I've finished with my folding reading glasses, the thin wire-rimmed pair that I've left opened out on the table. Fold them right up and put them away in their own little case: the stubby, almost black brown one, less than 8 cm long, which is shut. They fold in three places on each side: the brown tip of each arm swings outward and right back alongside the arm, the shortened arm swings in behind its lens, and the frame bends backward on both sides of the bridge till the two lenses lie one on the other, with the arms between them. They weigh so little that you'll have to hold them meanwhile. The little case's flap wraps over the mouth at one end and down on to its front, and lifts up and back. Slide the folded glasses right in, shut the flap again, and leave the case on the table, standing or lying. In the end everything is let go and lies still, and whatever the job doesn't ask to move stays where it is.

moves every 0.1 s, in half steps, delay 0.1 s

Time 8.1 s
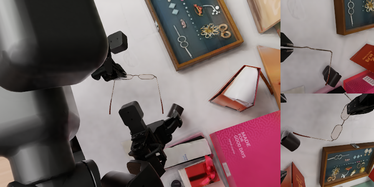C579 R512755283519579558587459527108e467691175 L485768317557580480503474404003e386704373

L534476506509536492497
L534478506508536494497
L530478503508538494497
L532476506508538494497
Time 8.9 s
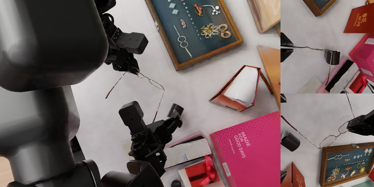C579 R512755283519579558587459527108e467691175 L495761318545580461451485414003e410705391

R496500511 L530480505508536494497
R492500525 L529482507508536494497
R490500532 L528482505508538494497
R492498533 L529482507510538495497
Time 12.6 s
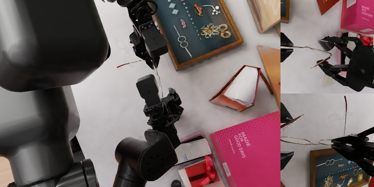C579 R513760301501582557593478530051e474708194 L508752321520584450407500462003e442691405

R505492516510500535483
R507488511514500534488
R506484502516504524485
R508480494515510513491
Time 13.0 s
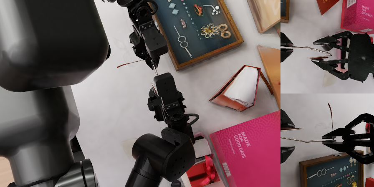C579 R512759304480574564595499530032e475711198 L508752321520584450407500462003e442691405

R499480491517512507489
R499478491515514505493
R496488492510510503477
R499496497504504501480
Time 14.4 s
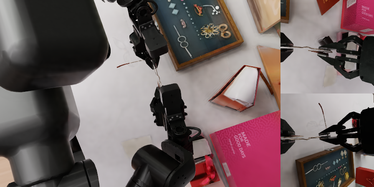C579 R513755303482566573598502522008e469710196 L508752321520584450407500462005e442691405

L500500500498500499521
L499502502500500500507
hold
hold
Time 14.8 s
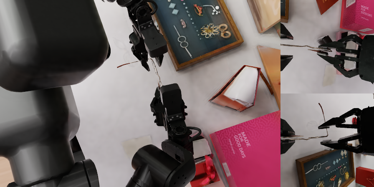C579 R513755303482566573598502522008e469710196 L508752320520584450407500462029e441691405

hold
hold
L496514499506502489519
L495526496510504480519
L482534490511506478533
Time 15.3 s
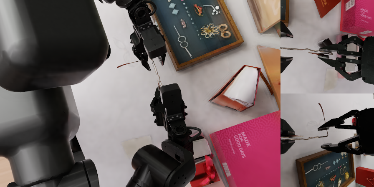C579 R513755303482566573598502522008e469710196 L509753321525584452407507463039e441691405

L482532490511506478524
L480534490512506481534
L480534490511506478523
L481532488511506478534
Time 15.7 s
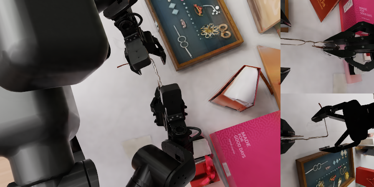C579 R513755303482566573598502522008e469710196 L508760320539583459409526467078e438692405

L478536489512506481523
L480522510506504489515
L476510534
L487500555
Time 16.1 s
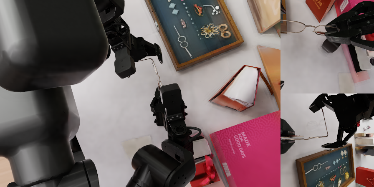C579 R513755303482566573598502522008e469710196 L504765321546580462412538472106e434692405

L489496549
L496488547500500500487
L502482547500500500487
L521474534501500498471
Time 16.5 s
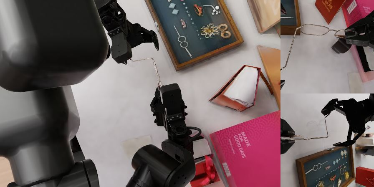C579 R513755303482566573598502522008e469710196 L502764331546580462412538472101e429685410

L532470525501498498478
L529474495501498498472
L523482474501500498483
L512490449494502505485
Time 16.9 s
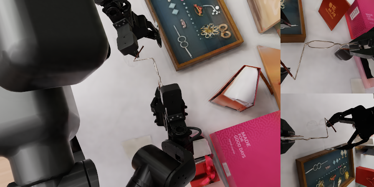C579 R513755303483566573598502522008e469710196 L506760333546581464412538472068e429683412

L508496450493502510492
L509498452486502517489
L511500459483502520492
L515498473478502522485
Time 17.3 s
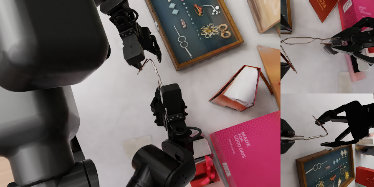C579 R513755303483566573598502522008e469710196 L506760323537582456408526471054e435688408

L513494479476502524488
L517492493472500521482e497508495
L514488494469500519487e490506497
L505488504475494511485
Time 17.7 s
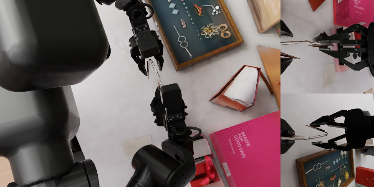C579 R513755303482566573598502522008e469710196 L508759318522577440404504471035e437690407

L501484509480490502491
L495482509484486499489
L494482511484484497493
L496486505490492497477
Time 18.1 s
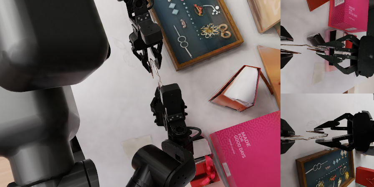C579 R513755303482566573598502522008e469710196 L508755319525568431407497464021e432688408

L497496503498498499480
L501498498500500500490
L501498498500500500492
L501498498500500500492
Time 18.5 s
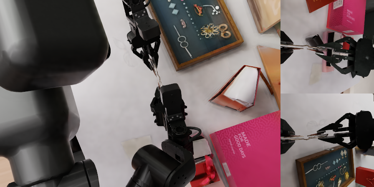C579 R513755303482566573598502522008e469710196 L507754320527566430408497462008e429687409

L501496498500500500492
hold
hold
hold
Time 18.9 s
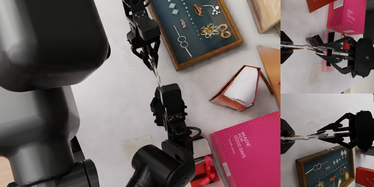C579 R513755303482566573598502522008e468710196 L507754320527566430408497462008e429688409

hold
R496504499500516500494 L497502497501484498492
R492508499500532500494 L495508494501468498492
R482514498499538504494 L484514491499464502492
R482514498499538502494 L484512491499464502492
R484514499499538502494 L484512491499464502492
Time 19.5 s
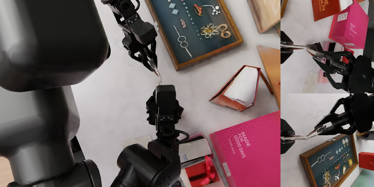C579 R512756303499566575600501500008e458711197 L507756319543566439419498442008e425689408

R484516499499538502494 L485514489499462502492
R484516499499538502494 L485514489499464502492
R484516499499538504494 L485514489501464503492
R487512500499522504494 L490510493501478503492
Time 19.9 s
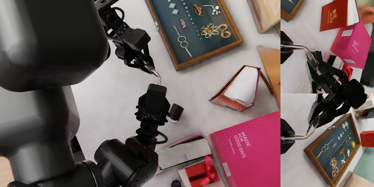C579 R510758304520566573596501473008e443712201 L506758318558567453438498422008e420693405

R490512499497522501494 L490510493499480502492e478526476
R493510502498528499494 L496508492500472500492
R487512500499524504494 L490512491499478502493
R489512501499524504494 L492510491499478502493
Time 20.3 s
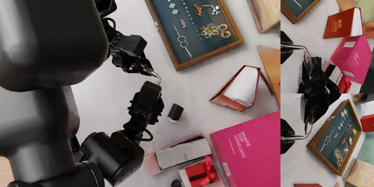C579 R509759304533566568590501456008e433711207 L505759317565567464453499412008e416699399

R489512503499530502494e464492522 L495510494499470502493
R487514500499524502494e476492509 L492512493499476502493
R490512499497508501514 L493510496499490502493
R496506499497502501514 L498504499
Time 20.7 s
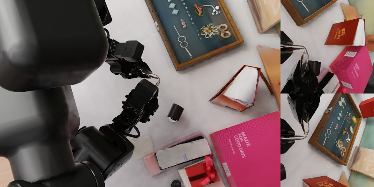C579 R508761305543566561581501442009e427710211 L504761315569567475467498406008e413703394

R498504499499500502511
L497504501
L497504501
L497504501
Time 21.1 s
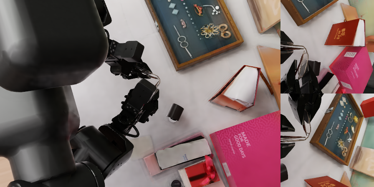C579 R507761304543567561581501441020e426709210 L504760315570567475468498405008e413704393

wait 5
R490480480
R477460461
R471456453
R489474450506490500508e496460434 L501528504501506498493
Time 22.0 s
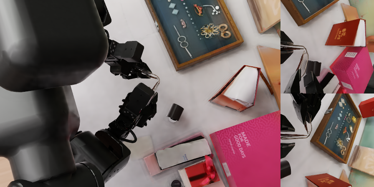C579 R505756300543566561581501441020e425706206 L504761315569567475468498405008e413704393

R509488446513482498508e513460425 L501558511501512498493
R523498442510484495505 L497568516502512501493
R523502442510484495509 L501566515503512499493
R523500442514480496508 L504570514503514499493
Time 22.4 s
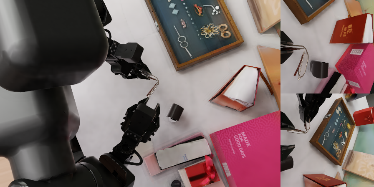C579 R506752291536559572587505452029e426699194 L504771317569566470461499408008e413703394

R525504441509484497506 L502566513502512501493
R528504438512482495509 L505558512500510500493
R529500436516476495508 L503556509501510498493
R528506444509484497506 L501542509503506499493e499512485
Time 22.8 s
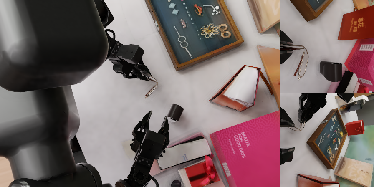C579 R510751281526549583594508467039e430695186 L504784319566566464453499412008e415705393

R530502446509486497509 L501526504e496510486
R529494442516478497508 L502518501
R529500448510484495505 L502514501
R533500450512486495509 L500514500
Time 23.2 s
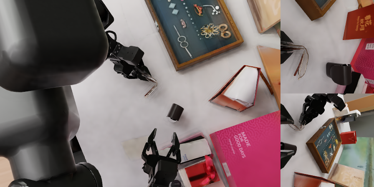C579 R515751270515540591598508480049e437694182 L505789320566566464451500413008e415707390

R528496444518478497508 L501518498
R532502451510486495506 L499516497
R531500455510486495509 L499506497
R523496455516482497508
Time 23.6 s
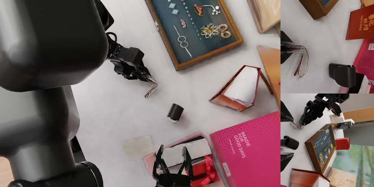C579 R520750260504530595600507494058e445697182 L505792320566566464452500413008e415708389

R530498453512484495506
R518500476507492498500
R516500482505494497508
R510500480507490498508
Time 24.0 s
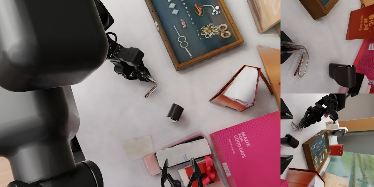C579 R524749253495523597600505504066e453700183 L505792320566566464452500413008e415708389

R515498480507492498505
R511498485506494500500
R508500488504494499500
R507500490504496499500
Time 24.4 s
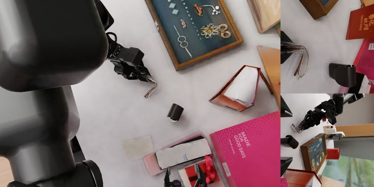C579 R526749249489518598599504510072e458702185 L504792320566566464451500413008e415708389

R507500490504496499500
R506500489504494499500
R507500490
R506500495 L500500500500500500514
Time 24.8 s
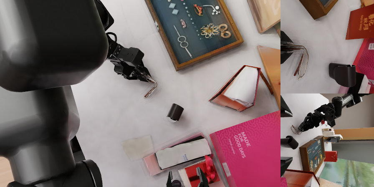C579 R527749246486516598599503514072e461704186 L504792320566566464451500413008e415708389

L500500500500500500512
L502500501500500500510
hold
hold
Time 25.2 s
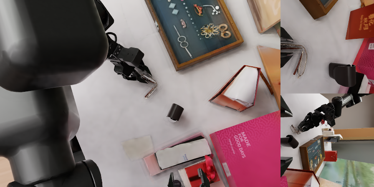C579 R528749246486515598599503514072e462704187 L505792320566566464451500413019e414707390

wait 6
L472472516
L446442531
L450418526
L467404511
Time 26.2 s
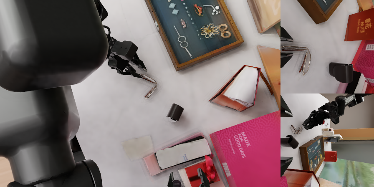C579 R528749246486515598599503514072e462704187 L499785324565566464452501413019e411702395

L499414483499502502507
L516436463502502507507
L537454444504500508519
L548468440506500506516e540562448
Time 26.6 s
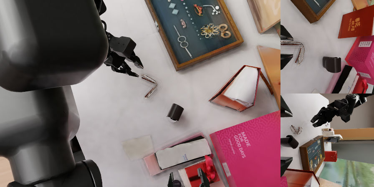C579 R528749246486515598599503514072e462704187 L497771320562570465451499413027e412698398

L544478447505500506511e538558445
L544480449504500508517
L544484449506500508514
L546482447505500506510
